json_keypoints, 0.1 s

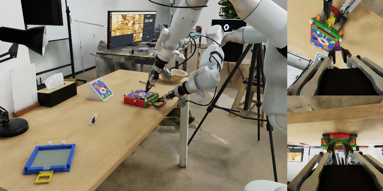R 554 -6 29, 85 -10 -52, 12 99 -1, 27. L 596 55 103, 46 -6 -89, -43 86 -28, 17. Camera 121 1120 484, 40 -86 -33, -91 -42 0
{"right": {"points": [452.5, 6.7, 91.7, 551.4, -29.3, 29.4, 557.0, 17.6, 29.1]}, "left": {"points": [540.5, 61.6, 209.6, 587.7, 71.0, 98.1, 603.8, 38.9, 108.5]}}

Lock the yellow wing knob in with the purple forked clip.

{"right": {"points": [452.9, 7.2, 92.4, 552.7, -23.5, 30.4, 557.0, 12.8, 30.1]}, "left": {"points": [544.8, 39.5, 210.2, 591.6, 44.2, 99.2, 598.8, 22.1, 103.9]}}
